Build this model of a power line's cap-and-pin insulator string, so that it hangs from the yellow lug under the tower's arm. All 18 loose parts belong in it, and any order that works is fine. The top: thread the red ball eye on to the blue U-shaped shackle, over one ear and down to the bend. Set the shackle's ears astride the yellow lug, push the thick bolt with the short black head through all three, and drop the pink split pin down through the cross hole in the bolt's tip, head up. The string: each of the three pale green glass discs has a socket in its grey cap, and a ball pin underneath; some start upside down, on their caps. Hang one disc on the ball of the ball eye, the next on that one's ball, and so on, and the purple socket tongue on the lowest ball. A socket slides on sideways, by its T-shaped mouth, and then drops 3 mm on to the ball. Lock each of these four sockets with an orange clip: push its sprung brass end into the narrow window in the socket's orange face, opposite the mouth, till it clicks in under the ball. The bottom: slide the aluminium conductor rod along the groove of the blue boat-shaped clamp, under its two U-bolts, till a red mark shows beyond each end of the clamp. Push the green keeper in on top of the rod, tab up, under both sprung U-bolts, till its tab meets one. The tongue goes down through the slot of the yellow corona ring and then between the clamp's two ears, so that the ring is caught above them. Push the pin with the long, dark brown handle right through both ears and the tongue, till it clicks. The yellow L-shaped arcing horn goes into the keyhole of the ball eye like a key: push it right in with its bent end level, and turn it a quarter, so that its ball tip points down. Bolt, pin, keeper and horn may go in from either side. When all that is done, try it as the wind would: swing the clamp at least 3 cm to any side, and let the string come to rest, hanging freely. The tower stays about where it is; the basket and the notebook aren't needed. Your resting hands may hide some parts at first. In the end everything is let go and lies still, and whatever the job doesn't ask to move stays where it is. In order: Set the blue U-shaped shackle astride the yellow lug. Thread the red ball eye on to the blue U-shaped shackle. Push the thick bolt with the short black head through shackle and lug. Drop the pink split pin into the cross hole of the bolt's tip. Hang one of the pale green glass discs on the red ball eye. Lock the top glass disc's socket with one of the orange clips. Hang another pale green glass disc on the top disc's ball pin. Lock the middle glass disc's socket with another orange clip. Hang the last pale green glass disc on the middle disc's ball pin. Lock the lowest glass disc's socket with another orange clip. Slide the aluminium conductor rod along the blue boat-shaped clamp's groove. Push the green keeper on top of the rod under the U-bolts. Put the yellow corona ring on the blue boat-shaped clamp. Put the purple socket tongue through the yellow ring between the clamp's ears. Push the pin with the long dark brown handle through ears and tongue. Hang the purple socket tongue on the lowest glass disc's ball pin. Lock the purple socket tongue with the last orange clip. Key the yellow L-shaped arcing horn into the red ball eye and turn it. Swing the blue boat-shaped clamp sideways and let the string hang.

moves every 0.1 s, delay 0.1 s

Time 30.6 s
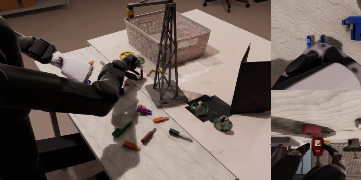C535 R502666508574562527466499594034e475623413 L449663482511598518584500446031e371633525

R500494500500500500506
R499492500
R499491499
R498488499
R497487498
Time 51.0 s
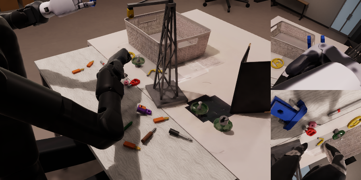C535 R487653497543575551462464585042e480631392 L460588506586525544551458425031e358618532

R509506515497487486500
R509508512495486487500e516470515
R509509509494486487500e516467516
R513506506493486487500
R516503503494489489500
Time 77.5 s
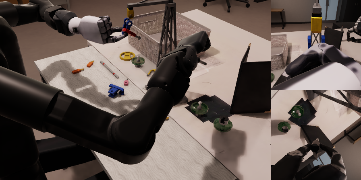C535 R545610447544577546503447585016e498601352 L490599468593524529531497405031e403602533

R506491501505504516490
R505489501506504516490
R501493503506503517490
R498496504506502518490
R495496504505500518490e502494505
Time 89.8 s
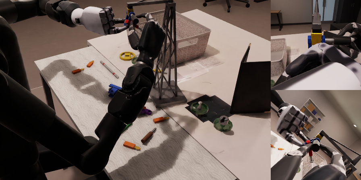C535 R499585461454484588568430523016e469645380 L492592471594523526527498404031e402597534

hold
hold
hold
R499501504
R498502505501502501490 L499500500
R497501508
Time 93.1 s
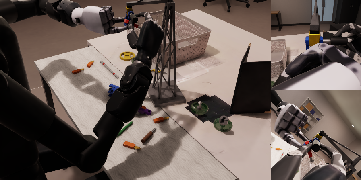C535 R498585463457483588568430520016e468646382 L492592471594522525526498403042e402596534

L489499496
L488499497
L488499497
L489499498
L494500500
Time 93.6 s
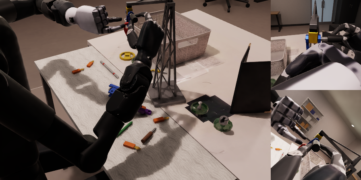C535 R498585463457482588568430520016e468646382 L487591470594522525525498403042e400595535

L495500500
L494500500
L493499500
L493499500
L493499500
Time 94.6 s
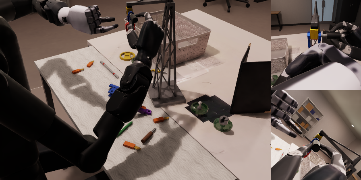C535 R498585463457482588568430520016e468646382 L482590469594522525526499403042e398594536

hold
hold
R498501500501502500490
R496502501501503500490
R495500503
R496499505
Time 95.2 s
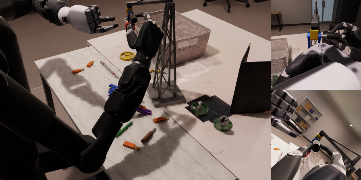C535 R498585464459481589569430517016e467647383 L482590469594522525526499403042e398593536

R497499506
R498499506
R498499507
R498499507
R497500507
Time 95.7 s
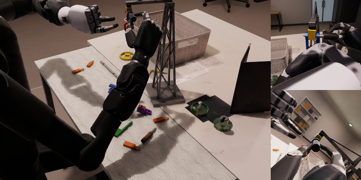C535 R498584465459481589569430516016e466647384 L482590469594522525526499403042e398593536

R496500508
R496500506
R496501505
R497501503
R497501503
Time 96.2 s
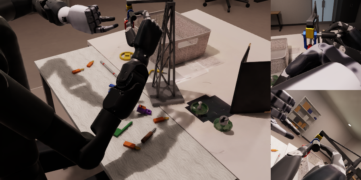C535 R497584467460480589570430516016e465647386 L482590469594522525526499403042e398593536

R497501503
R497502503
R497501503
R497501503
R496502501501503500490
R495502500502507501490
R495501502501504501490
R496500504
R498500506
R499500506
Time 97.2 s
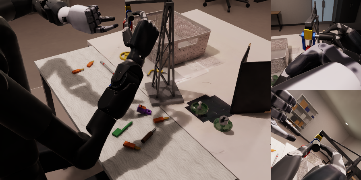C535 R496585468464479591571430511016e463648387 L482590469594522525526499403042e397593536

R499500507
R499500507
R499500507
R499500507
R499500504
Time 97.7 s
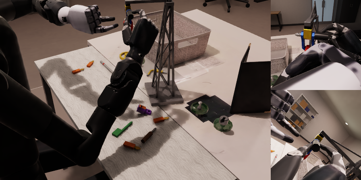C535 R496584471465479591571430511016e463648389 L482590469594522525526499403042e397593536

R499500503
R499501502
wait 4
R498501501501502500490
R497502501502503501490
R496501503
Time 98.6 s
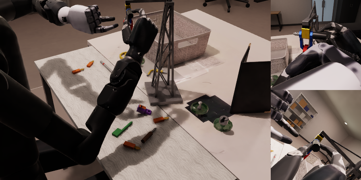C535 R495584472467478592571430509016e462648390 L482590469594522525526499403043e397593536

R497500505
R498499506
R499500507
R499500505
R499501503
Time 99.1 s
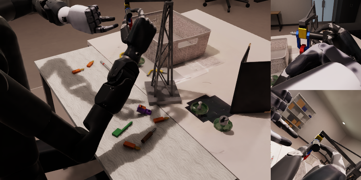C535 R495584473468476592571430507016e460648392 L482590469594522525526499403043e397593536

R499501502
R498501502
R498502502
R499501501
R499501501
R499501501
R497502501501503500490
R496502500502506500490
R496500502502504501490
R497499503
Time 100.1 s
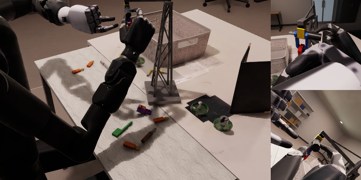C535 R494584474472475593571430502016e458649394 L482590469594522525526499403043e397593536

R499499504
R499499505
R500499505
R500499505e505497500
R500500503e505498498
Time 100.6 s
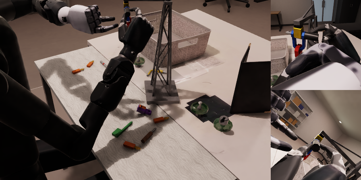C535 R493584476473474593572431501016e457649395 L482590469594522525526499403043e397593536

R499500502
hold
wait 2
R498501500500503500490
R496502500501507501490
R497501502502505501490
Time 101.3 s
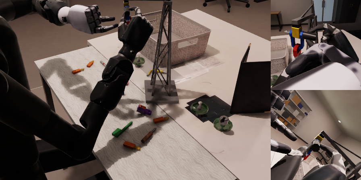C535 R493584477478475594571430498016e457648395 L482590469594522525526499403043e397593536

R497501504
R499500505
R501499505e507497499
R501499506e509496499
R501500506
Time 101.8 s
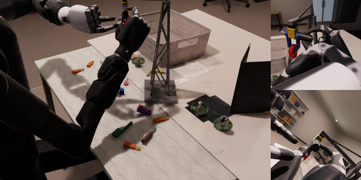C535 R492584479479472594572431496016e455649397 L482590469594522525526499403043e397593536

R502500503
hold
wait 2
R499502500
R497503500500501500490
R496504500
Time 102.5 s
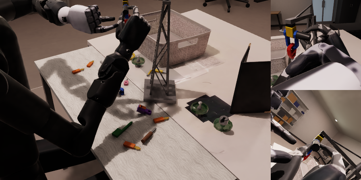C535 R492584480479472594572430495016e457648397 L482590469594522525526499403043e397593536

R496503500
R497503499500501501490
R497503499
R497503499500502501490e501502495
R498503499e502501494
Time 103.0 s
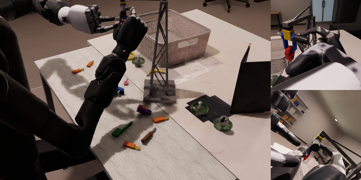C535 R490585481481472594572430494016e455649397 L482590469594522525526499403043e397593536

R498502498
R502500497
R502500497
R502500497
R502500497
R502500497
R502500498
R502500498
R501500498
R500500500
R499500502
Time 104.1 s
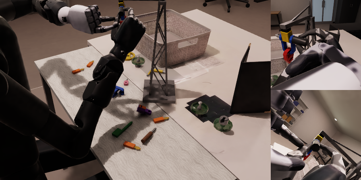C535 R488586481482472594572431494016e455649396 L482590469594522525526499403043e397593536

R499500502
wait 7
R499500500500500500524
R499500500500500500524
R500500500500499500514
R496500501500498499505
R496499501
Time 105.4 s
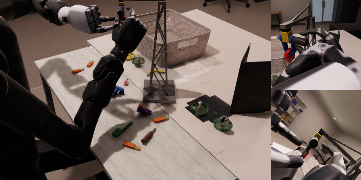C535 R490586481483472595573432493027e455649397 L482590469594522525526499403043e397593536

R496499500
R498499500
hold
hold
hold
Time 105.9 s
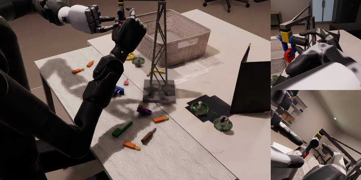C535 R489586481483473595572431493027e455650396 L482590469594522525526499403043e395594537

hold
R501502492 L492501513495500500500
R503505485 L484503525489499499500
R505506484 L483506529489497500500
R501509484498501498540 L481508530491497500500
R495509482497500497540 L477506529491498499500
R494509482497499496540 L477506531492497499500
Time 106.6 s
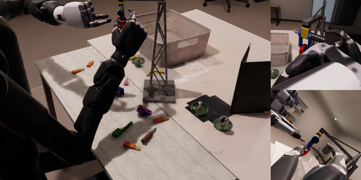C535 R489588474481474595571430495062e455651390 L474590480595523522526482405043e381597539

R485510491494498493527 L475507529493497499500e453514499
R476510499492497491516 L472506528494497499500e451515496
R473508503492496490506 L472506527494496499500
R475509502492497490500 L470506525496496499500
R475510502491498490500 L467505523497498498500
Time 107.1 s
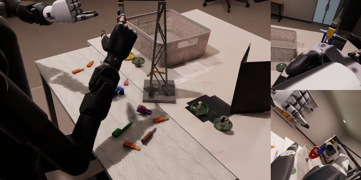C535 R477591473472488595559420507086e456652383 L461591492595521523529472408043e360600538

R476510501492498491500 L468505521498498499500e454500490
R477511500492498490500 L468507521496496500500e455503487
R477513500491498490500 L466509521493495500500
R479513499491498490500 L467512519493496500500
R477516499490499489500 L477510522492492501500
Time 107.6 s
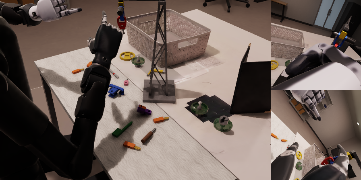C535 R465597474467507594544413522086e458652379 L446591500595518525530465411043e343600533

R475520500488500487500 L485509526490488502500
R479521500488500487500 L507504518491488502500
R486518501490500489500 L525499507495491502500e525542500
R491516502491501490500 L533491498497495500500e540546503
R492517503491502490500 L534481494499496498500
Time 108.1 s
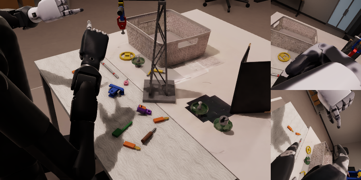C535 R456606475470530591527412538086e460651376 L449595508588527539547459422043e340607530

R494520504491503489500e497501502 L535478491501495498500
R496517504492502491500e494503503 L528479489502497498500
R497519505491502490500 L515485489
R497524506490504487500 L505492494
R499527505489504486500 L501498498
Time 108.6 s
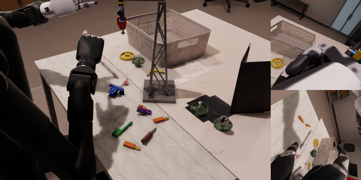C535 R454617477482550585512416552086e461651376 L460588506586526544551458425043e358616533

R502526504489504486500
R506526503489505485500e497501503
R507525502489505484500e495503503
R507524500490506485500
R506523499491505486500
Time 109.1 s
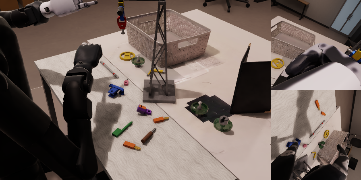C535 R456631478509568572494428569086e462651376 L460588506586526544551459425043e358616533

R508521498491505485500
R511521497491505484500
R513518497491506484500
R515518497491506483500
R516515499492506483500
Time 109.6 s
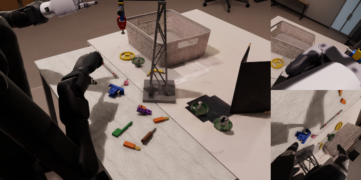C535 R461642477535573559484443580086e463650377 L460588506586526544551459425043e358616533

R518515501491506484500
R522516505490507485500
R526516509490507485500
R528516513490507487500
R530514515489508488500
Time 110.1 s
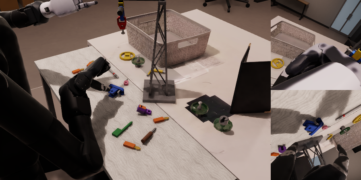C535 R472651478558570542482461590086e465648380 L460588506586526544551459425043e358616533

R520507512493505492500
R520504513493505492500
R527506513491507490500
R521503511494506492500
R521499511494506491500
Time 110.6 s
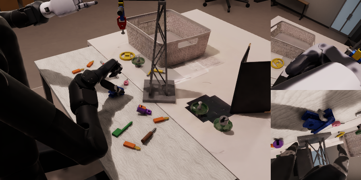C535 R486657482572565523489479597086e468644388 L460588506586526544551459425043e358616533

R526500511492507489500
R520499509494505492500
R517494508495505493500
R519493507495506492500
R519492507495506491500
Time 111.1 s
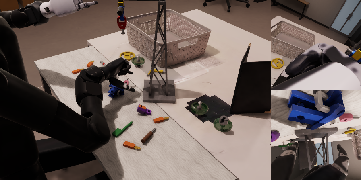C535 R498657485583555506498492600086e469640396 L460588506586526544551459425043e358616533

R512494506497503494500
R508494505498502495500
R509494504498503495500
R508495504498503496500
R506495504498502496500
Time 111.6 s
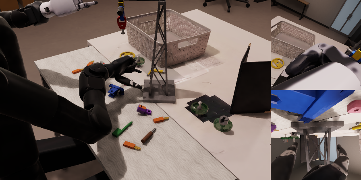C535 R503656486588548497504497600086e470637401 L460588506586526544551459425043e358616533

R506495504498502496500
R506495503498502497500
R506495503499502497500
R505495503500501497500
R502497503
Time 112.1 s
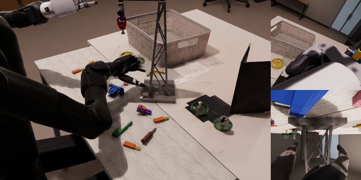C535 R506655486590544493507501600086e470636403 L460588506586526544551459425043e358616533

R500497503
R499498503
R499498502
R499498502
R499498502
R499499502
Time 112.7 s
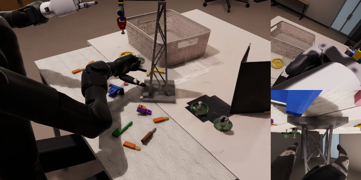C535 R507655486590543492508501600086e470636404 L460588506586526544551459425043e358616533

R499499501
hold
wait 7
R507502499
R512504499
R513505498
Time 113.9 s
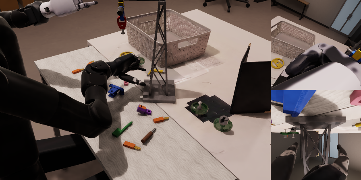C535 R507655487590543494506500600086e470635404 L460588506586526544551459425044e358616533

R512504497
R510503498
R509503499
R508502499
R507502499
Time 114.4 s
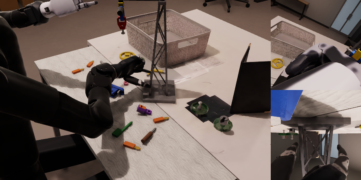C535 R511657487590542494507500600086e471635403 L460588506586526544551459425044e358616533

R508502499
R507502499
R504501499500500501462
R502500500500499501462
R500499501500499500480
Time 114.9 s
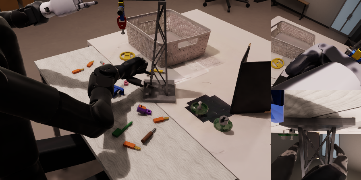C535 R514658486590543493507501600076e472635403 L460588506586526544551459425044e358616533

R500500501500499500480
R500500501500499500480
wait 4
R500501499
R500502498499497500490
R501502496499496500490
R503501495500496500490
R504501494500495500490
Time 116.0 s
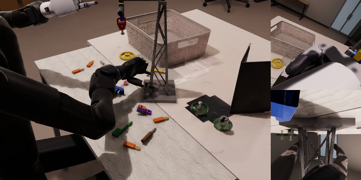C535 R514658486590543497503500600076e474634400 L460588506586526544551459425044e358616533

R504501493500495500490
R506501491499494500490
R507502490499494500490
R509501490499495500490
R510501489499496499490
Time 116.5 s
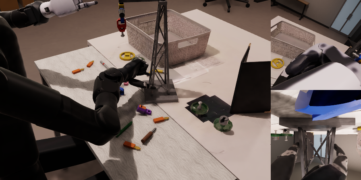C535 R514658484590543509490500600076e477634394 L460588506586526544551459425044e358616533

R510501489500495499490
R511501488499495499490
R512502488499496500490
R513501488499496499490
R514500488499497499490
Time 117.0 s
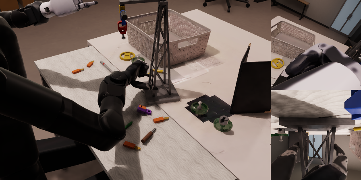C535 R515658483588543520477500597076e481632388 L460588506586526544551459425044e358616533

R515499488499497499490
R516500488499498499490
R518501487499498499490
R517501487499499499490
R518501487499500499490
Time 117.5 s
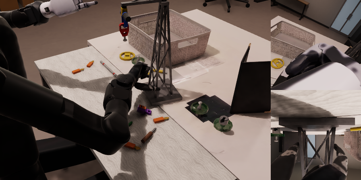C535 R516658482585544530467499594077e483631384 L460588506586526544551459425044e358616533

R516500489499502499490
R515501490499504499490
R515501490499505499490
R515501490499505499490e505494497
R515501490499505499490e505494497
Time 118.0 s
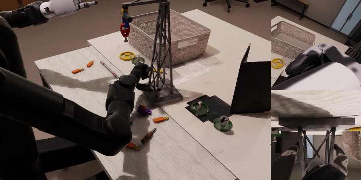C535 R516658481584544532465499594076e485630383 L460588506586526544551459425044e358616533

R515500490498505499490
R515501490498505499490
R515501490499505498490
R515501490499505499490
R515501490499505499490
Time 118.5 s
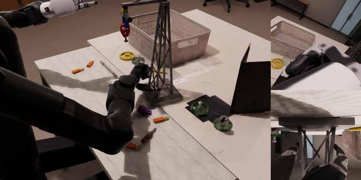C535 R516658481584544532465499594076e485629383 L460588506586526544551459425044e358616533

R517501489499505499490
R519501488499506499490
R521501486499506499490
R523501485499507499490
R525501484499508499490
R527501483499508498490
R528501483498508498490
R529501482499509499490
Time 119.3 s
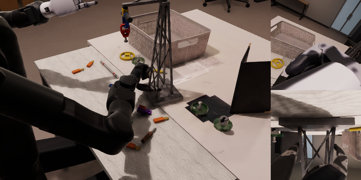C535 R516658481584544533464499593076e485629382 L460588506586526544551459425044e358616533

R528501482498509499490
R527501482498509498490
R526501482498509498490
R526501483499509498490
R526501482498509498490
R526501483498509498490
R526501483498509498490
R526501483499509498490
R528501480498510498490
R530501479498510498490
R532500477498511498490
R534501475498512498490
R533501475498512498490
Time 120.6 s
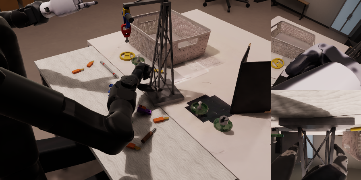C535 R518658480584544532465499594076e486628382 L460588506586526544551459425044e358616533

R533500475499512498490
R532500476499512498490
R530500477498511498490
R530500478498511498490
R529500478498511498490
